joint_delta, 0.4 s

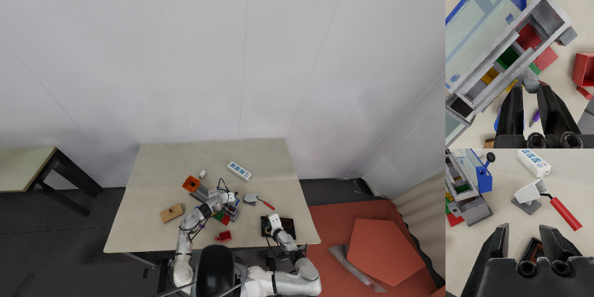R joints -46 -109 81 -22 89 -18 10, 286 -222 131, 79 39 -48, 44 -90 -1, 33. L joints -100 21 -76 37 -23 67 -72, 345 9 120, 6 -15 -99, -97 -26 -2, 14. Camera -47 -39 1093, 65 4 -76, 3 -100 -3

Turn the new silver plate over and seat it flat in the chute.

R500500500500500500500499 L531520512477501506536486
